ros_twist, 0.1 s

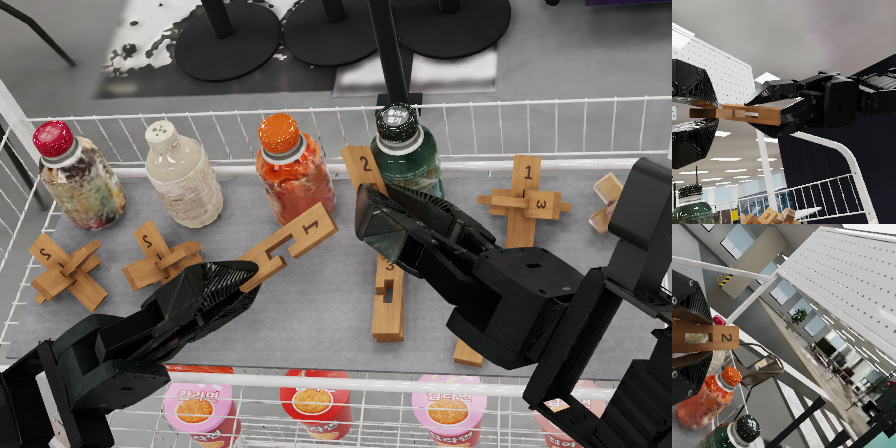R 544 -77 211, 66 75 -5, 52 -51 -68, 24. L 503 32 169, 42 -84 35, 38 -19 -90, 8. Camera 151 -202 733, 56 24 -79, 14 -97 -19

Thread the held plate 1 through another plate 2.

right_twist: {linear: {x: -0.013, y: 0.030, z: -0.011}, angular: {x: 0.00, y: 0.00, z: 0.00}}
right_gripper: {position: 0.000}
left_twist: {linear: {x: 0.000, y: 0.000, z: 0.000}, angular: {x: 0.00, y: 0.00, z: 0.00}}
left_gripper: {position: 0.000}
